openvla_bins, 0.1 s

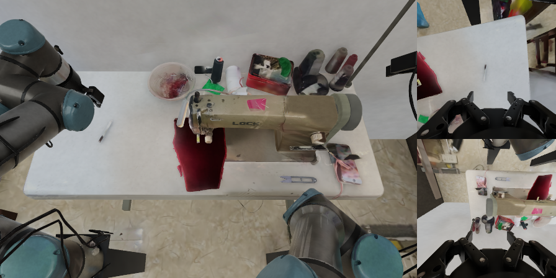R 434 -146 569, -4 -2 100, -100 0 -4, 88. L -381 -116 811, -1 28 96, -98 -21 5, 87. Camera 853, 1 -43 -90

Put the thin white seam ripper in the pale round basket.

128 128 128 128 128 128 255 128 139 142 122 129 130 254
